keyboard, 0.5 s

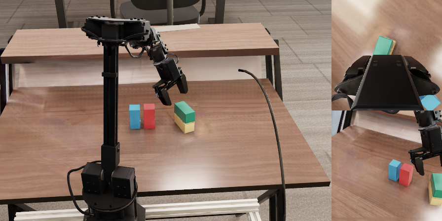R 23 513 839, 38 91 -16, -68 16 -72, 51. Camera 607, 0 55 83, 100 0 0

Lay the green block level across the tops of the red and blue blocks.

> d16 f7 w1 i6 e9 j11
